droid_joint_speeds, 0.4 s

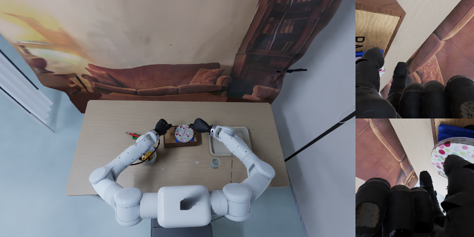R joints -47 -42 29 -79 -79 -22 -28, 542 -118 161, 14 43 -89, -58 -69 -43, 32, tips 5 -128 190, 5 -168 193, -6 -135 119, 4 -134 105, 26 -135 103. L joints 48 -45 -25 -92 67 2 -2, 545 78 146, 17 -35 -92, 80 -49 34, 31, tips 14 132 192, 18 174 189, -2 143 106, 14 142 90, 39 133 86. Camera -103 27 1410, 50 -2 -87, -4 -100 0

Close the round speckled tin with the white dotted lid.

[0.00, 0.00, 0.00, 0.00, 0.00, 0.00, 0.00, 0.61, 0.000, 0.000, 0.000, 0.000, 0.000, 0.000, 0.000, 0.000, 0.000, 0.000, 0.000, 0.000, 0.000, 0.000, 0.000, 0.00, -0.09, 0.03, -0.01, 0.11, 0.08, 0.03, 0.65, 0.000, 0.000, 0.000, 0.000, 0.000, 0.000, 0.000, 0.000, 0.000, 0.000, 0.000, 0.000, 0.000, 0.000, 0.000]
